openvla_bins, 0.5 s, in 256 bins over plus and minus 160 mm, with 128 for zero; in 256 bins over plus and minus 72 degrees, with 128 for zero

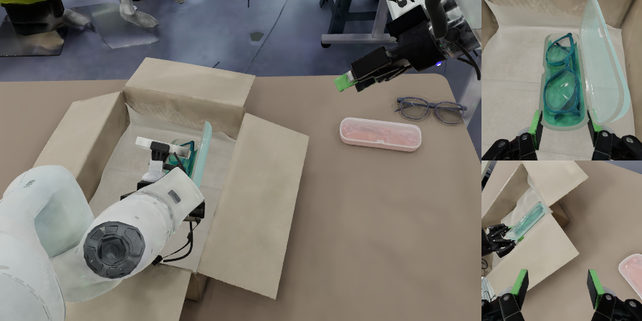R 185 -128 906, -74 39 56, 57 -9 82, 76. L -122 67 958, 7 -11 99, 99 8 -6, 58. Camera 826, 0 -62 -78

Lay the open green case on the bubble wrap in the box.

160 125 153 142 136 96 223 124 131 128 127 128 128 210
